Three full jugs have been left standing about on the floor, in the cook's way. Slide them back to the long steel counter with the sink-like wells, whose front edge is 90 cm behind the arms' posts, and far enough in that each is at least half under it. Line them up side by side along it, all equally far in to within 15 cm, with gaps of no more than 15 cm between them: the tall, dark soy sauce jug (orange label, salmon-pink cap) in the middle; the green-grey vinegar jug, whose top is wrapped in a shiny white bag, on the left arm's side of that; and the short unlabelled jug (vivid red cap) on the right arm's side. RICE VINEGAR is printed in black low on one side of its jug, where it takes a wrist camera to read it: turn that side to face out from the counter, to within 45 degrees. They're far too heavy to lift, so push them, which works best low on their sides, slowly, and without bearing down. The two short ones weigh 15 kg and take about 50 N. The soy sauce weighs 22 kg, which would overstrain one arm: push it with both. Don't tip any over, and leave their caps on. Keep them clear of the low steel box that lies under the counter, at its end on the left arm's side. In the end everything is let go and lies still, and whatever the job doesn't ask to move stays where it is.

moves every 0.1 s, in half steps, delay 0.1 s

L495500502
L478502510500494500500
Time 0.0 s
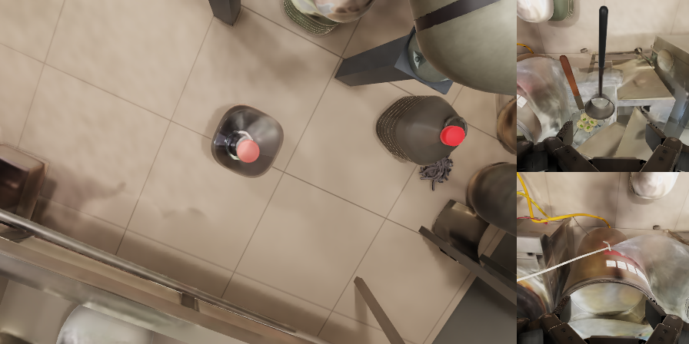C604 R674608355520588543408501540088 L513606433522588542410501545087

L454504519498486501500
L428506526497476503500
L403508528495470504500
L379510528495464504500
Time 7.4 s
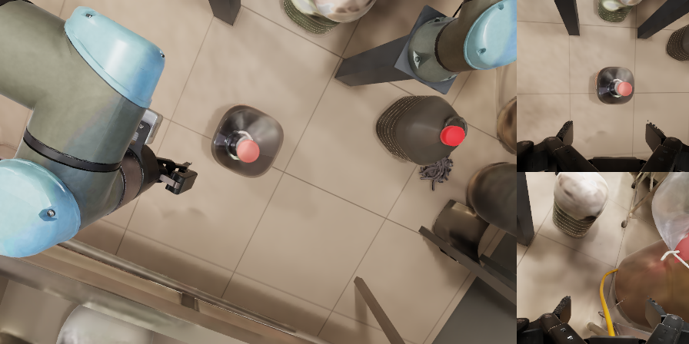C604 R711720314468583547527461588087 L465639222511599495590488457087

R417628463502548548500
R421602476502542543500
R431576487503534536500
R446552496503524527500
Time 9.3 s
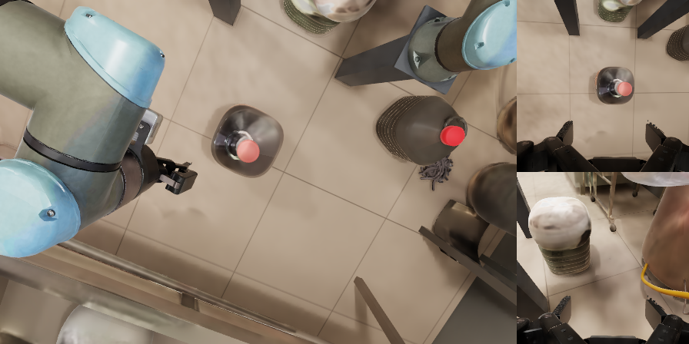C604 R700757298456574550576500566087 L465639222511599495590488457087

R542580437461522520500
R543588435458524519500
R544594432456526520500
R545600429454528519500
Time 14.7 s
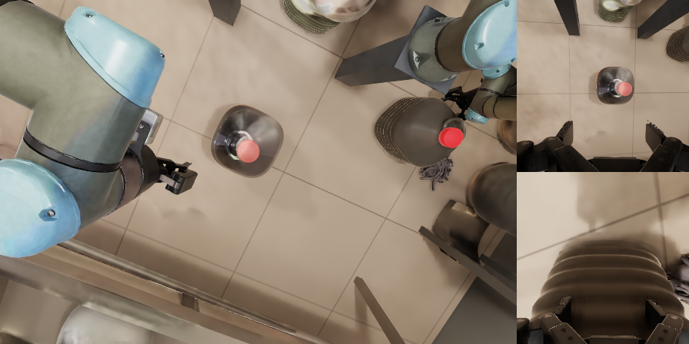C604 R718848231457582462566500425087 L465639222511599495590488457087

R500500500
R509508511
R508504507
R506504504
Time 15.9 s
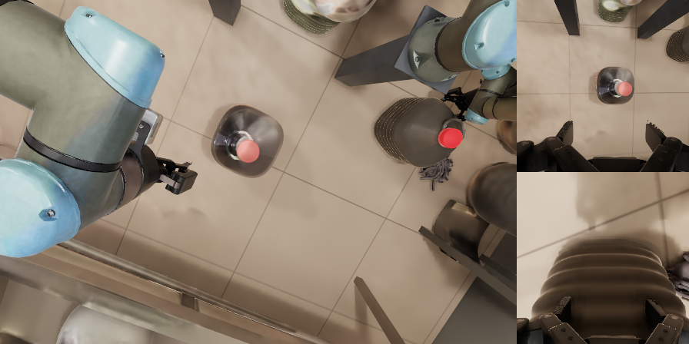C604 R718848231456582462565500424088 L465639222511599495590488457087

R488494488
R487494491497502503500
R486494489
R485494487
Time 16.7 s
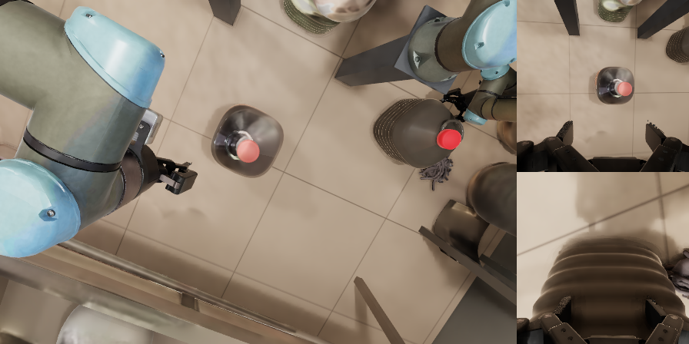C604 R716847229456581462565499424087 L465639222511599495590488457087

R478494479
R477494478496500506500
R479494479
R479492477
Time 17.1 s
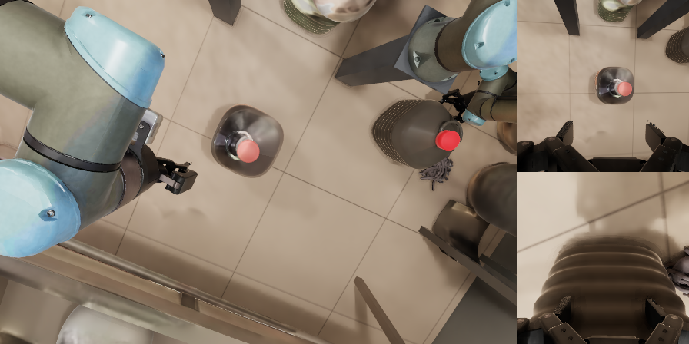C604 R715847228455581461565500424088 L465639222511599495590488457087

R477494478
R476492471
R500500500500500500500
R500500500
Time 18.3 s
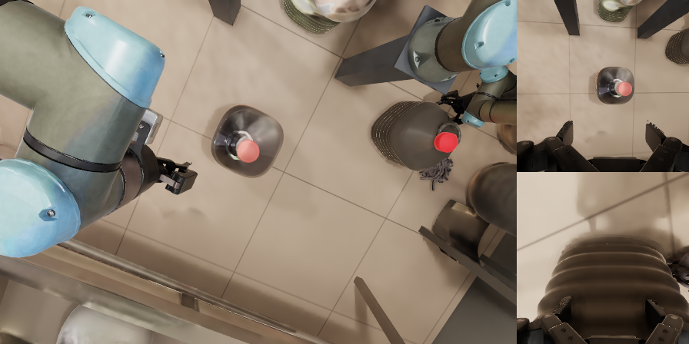C604 R714848228453580463563501422087 L465639222511599495590488457087

R498494486
R495494485
R492494482
R491494480
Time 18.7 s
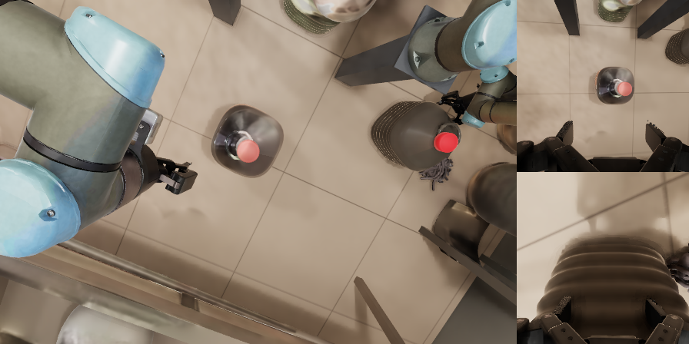C604 R714847228453580463563501422087 L465639222511599495590488457087

R487494477
R485494476
R484492479
R484494483
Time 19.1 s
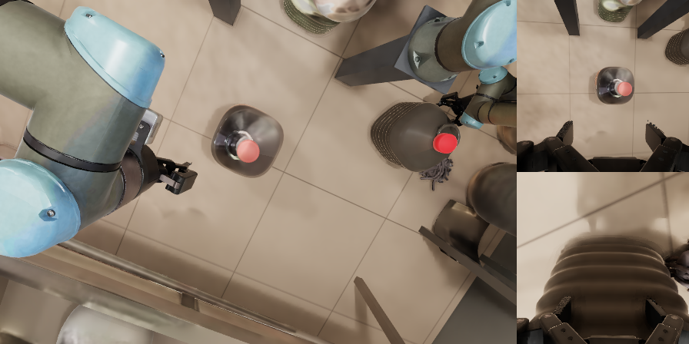C604 R713848226454581463563501422088 L465639222511599495590488457087

R480490474
R500500500500500500500
R500500500
R507504510
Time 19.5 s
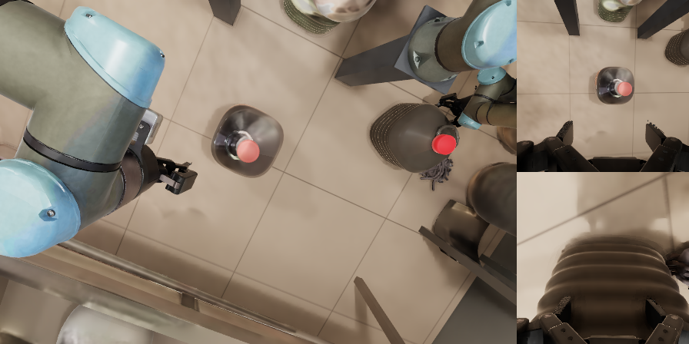C604 R712847226454581463563501422088 L465639222511599495590488457087

R503500503
hold
R499498494498502501500
R499496487496506502500
R497496484
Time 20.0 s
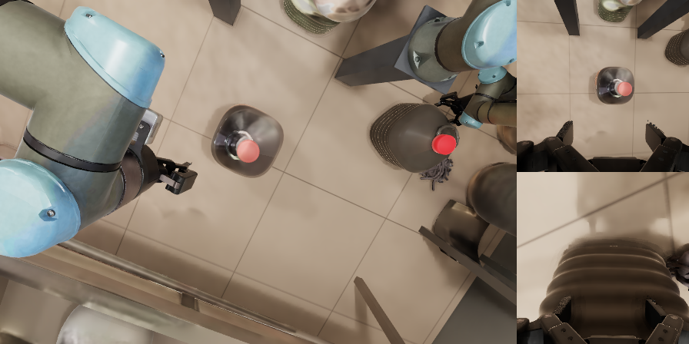C604 R712847226453580463562500422087 L465639222511599495590488457087

R498496486
R497498488
R494496487
R492496486
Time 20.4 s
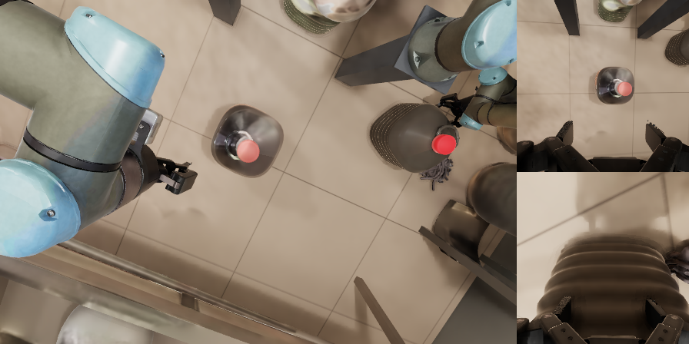C604 R712847225452580463561500421088 L465639222511599495590488457087

R491496484
R487494486
R485494481
R484494485
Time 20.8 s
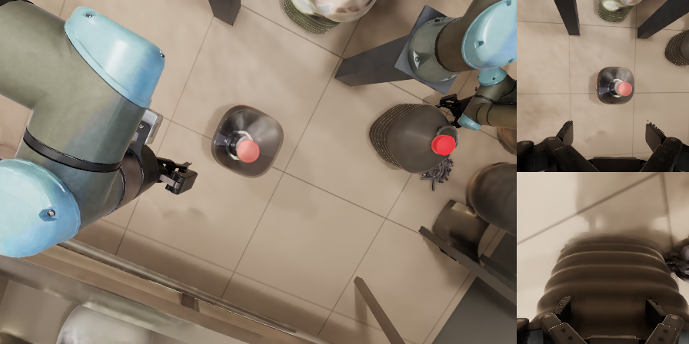C604 R712847224453580463561500421088 L465639222511599495590488457087

R482494480
R484494483
R479492479
R500500500500500500500
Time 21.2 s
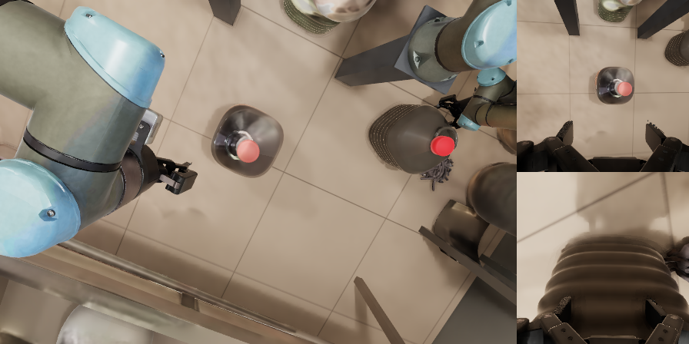C604 R711847223453580464561500421087 L465639222511599495590488457087

hold
R504502505
hold
hold
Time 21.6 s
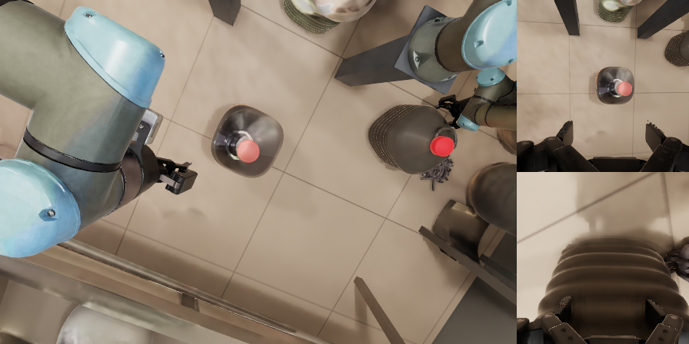C604 R711847224453580464561500421087 L465639222511599495590488457087

R499498494498504501500
R496496486499506503500
R495496485499506503500
R498496486
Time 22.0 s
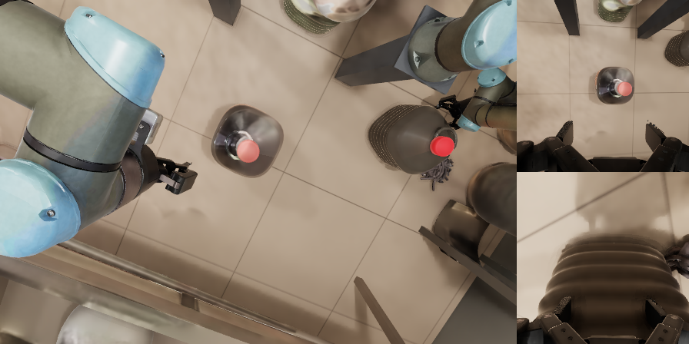C604 R711847223452580464560500420088 L465639222511599495590488457087

R495494485
R493494484
R490494483
R488494483
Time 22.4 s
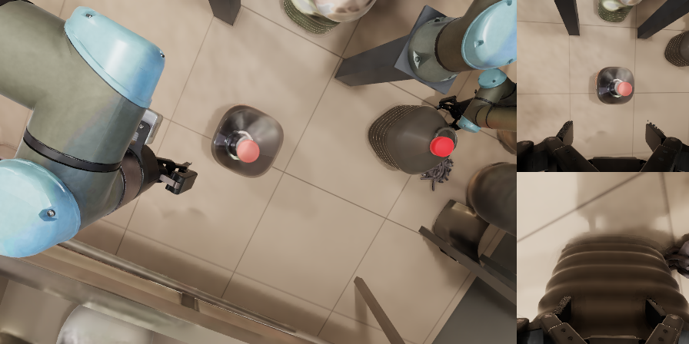C604 R711847222451580465559501419088 L465639222511599495590488457087

R485492481
R484494485
R483492481
R484494485
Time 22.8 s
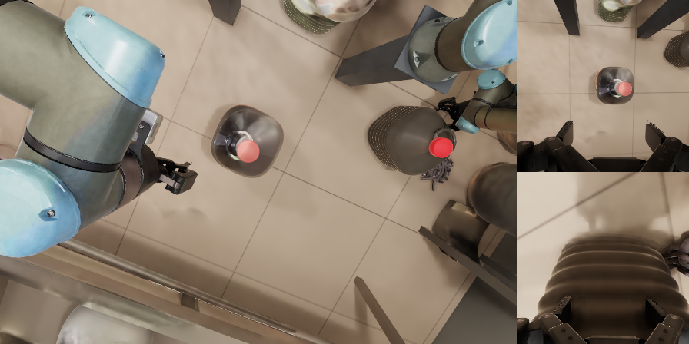C604 R710847221452580465559500419087 L465639222511599495590488457087

R481492482
R482492484
R481492482
R479492483
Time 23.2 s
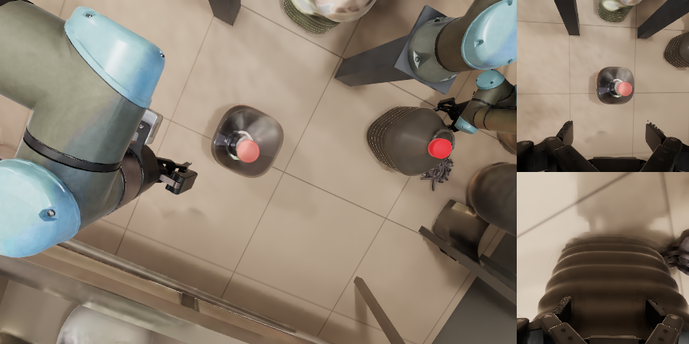C604 R710847221452581465559500419087 L465639222511599495590488457087

R478490479
R482492484
R478490479
R500500500500500500500
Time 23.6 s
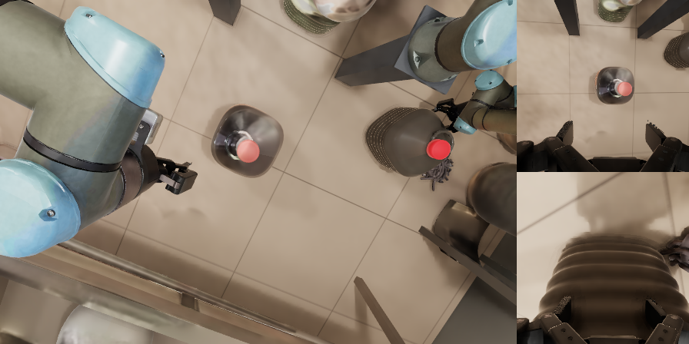C604 R708847220452580465559500419087 L465639222511599495590488457087

R500500500
R504502505
hold
hold
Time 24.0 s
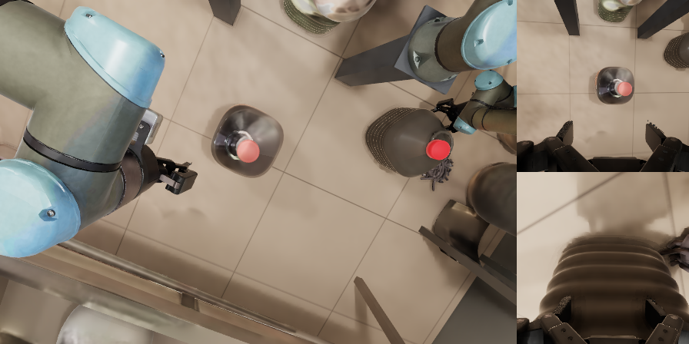C604 R708847220452580465559500419087 L465639222511599495590488457087

hold
R500498496
R497496488498504501500
R496496486
R498496486
R496494486
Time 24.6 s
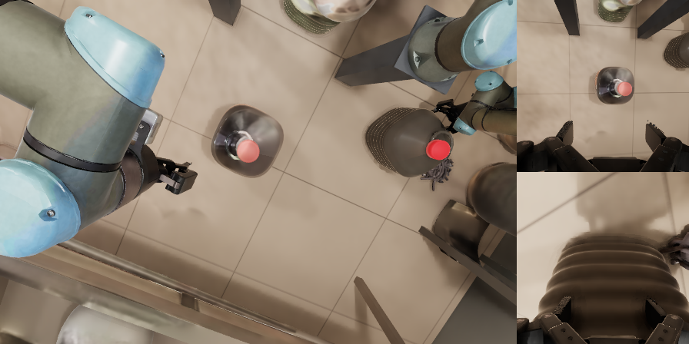C604 R708847219451580465558500419088 L465639222511599495590488457087

R493494485
R492494486
R488492483
R489492485
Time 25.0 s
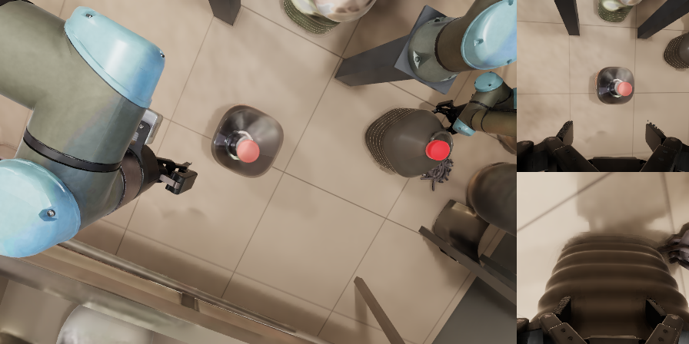C604 R708847218451580465558500419088 L465639222511599495590488457087

R485490482
R487492486
R482490480
R500500500500500500500
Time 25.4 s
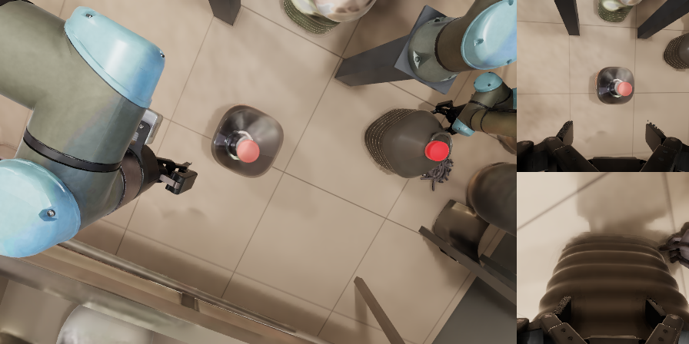C604 R707847218452580466558500419087 L465639222511599495590488457087

R500500500
R506502508
R502500504
hold
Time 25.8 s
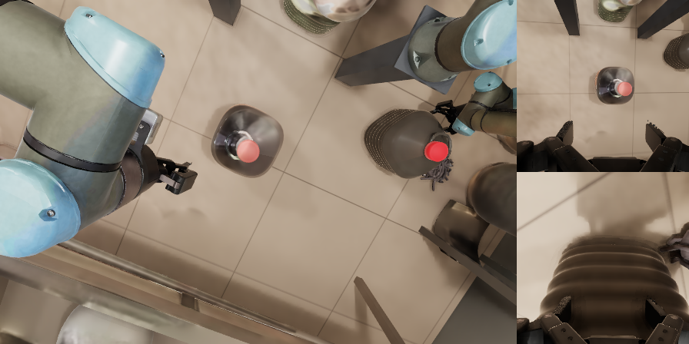C604 R707847218451580466558500419087 L465639222511599495590488457087

R498498495
R495496489
R494496487
R497496488
R499496487
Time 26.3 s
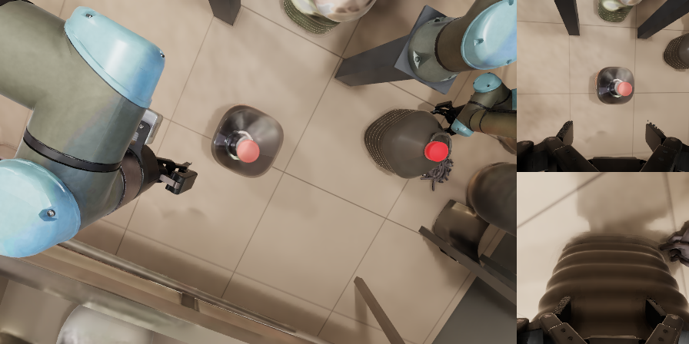C604 R706847217451580466558500419088 L465639222511599495590488457087

R496494486
R493492485
R493492485
R493492485
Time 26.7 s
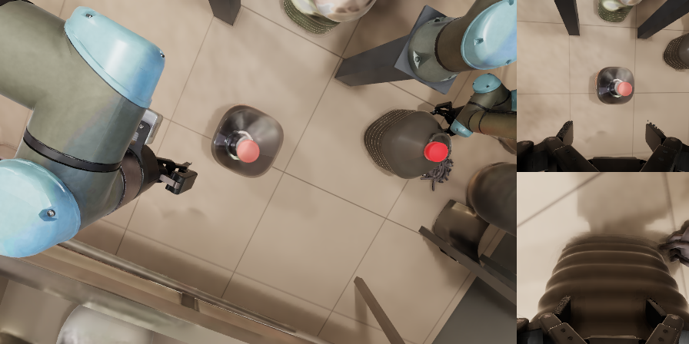C604 R706846217452581466558501419088 L465639222511599495590488457087

R493492485
R491492484
R488492483
R485490482
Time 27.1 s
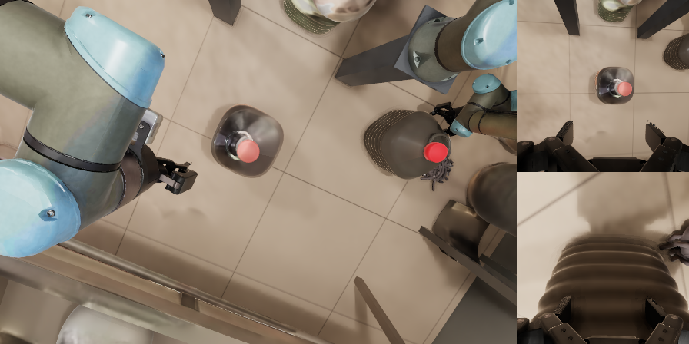C604 R706846216452581466558501419088 L465639222511599495590488457087

R485492482
R485490481
R485492482
R480488480
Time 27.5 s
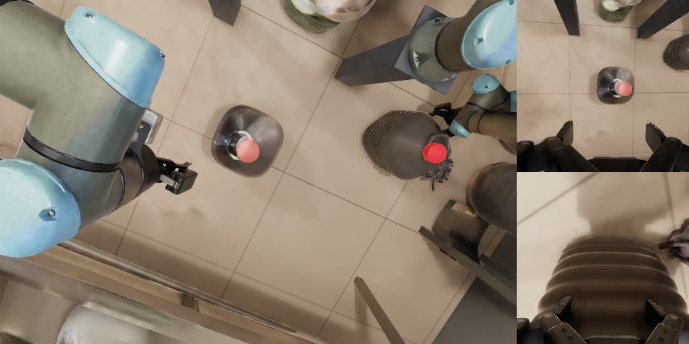C604 R705846216452581466558500419088 L465639222511599495590488457087

R484492483
R479488479
R485492482
R482490480
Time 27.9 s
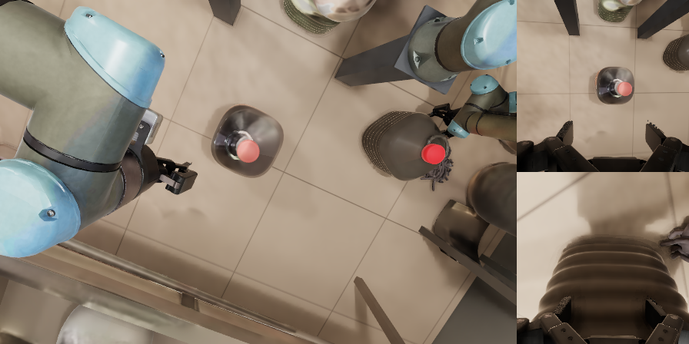C604 R703846214452581466558500419088 L465639222511599495590488457087

R486492484
R482490480
R485492482500500500500
R481490478
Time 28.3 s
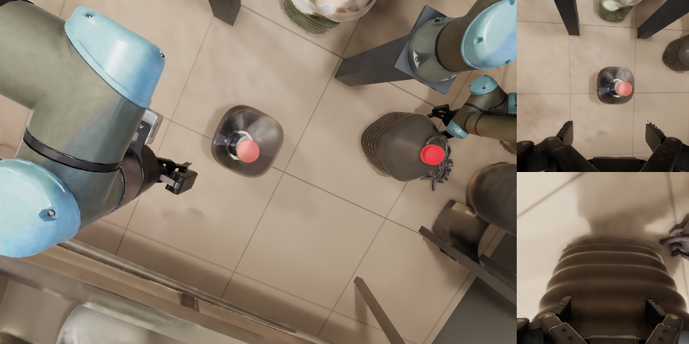C604 R703846213452581466558500419088 L465639222511599495590488457087

R485492482
R485490481
R500500500500500500500
hold
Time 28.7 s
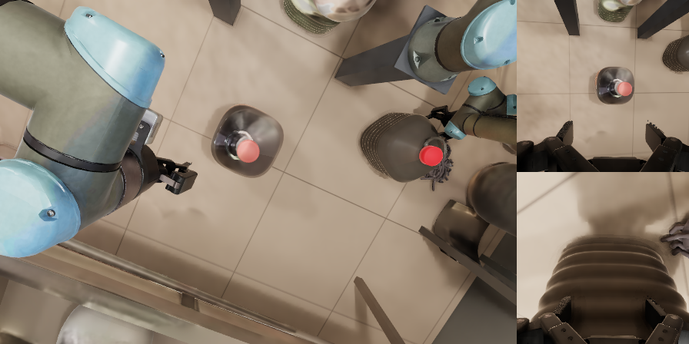C604 R702845213453582467559501419087 L465639222511599495590488457087

R507506510
R502504505
R502504504
R498498495498502501500
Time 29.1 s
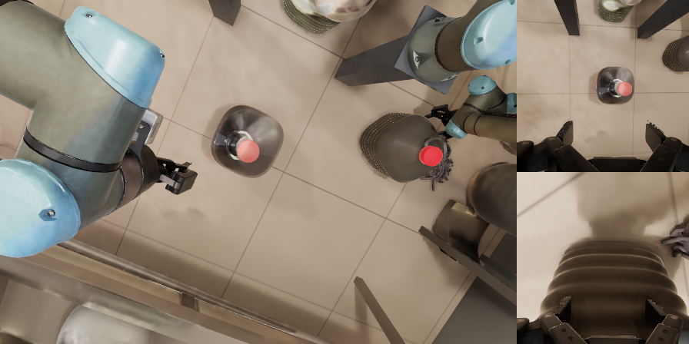C604 R703846214453582466558501419087 L465639222511599495590488457087

R496496486496502502500
R495494485
R498496486
R496498491
